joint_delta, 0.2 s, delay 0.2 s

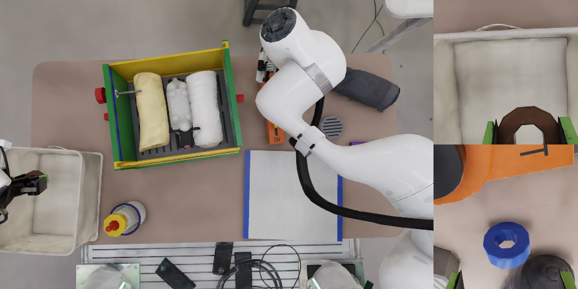R joints -3 44 36 -70 -47 88 -46, 671 -272 83, -6 -45 -89, 99 -13 0, 74. L joints 6 -35 -1 -144 0 120 7, 409 448 213, 16 3 -99, -1 -100 -4, 48. Camera 451 -5 845, 6 1 -100, -2 -100 -1

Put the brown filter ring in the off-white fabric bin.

R500500500500500500500501 L507515530464495554534460
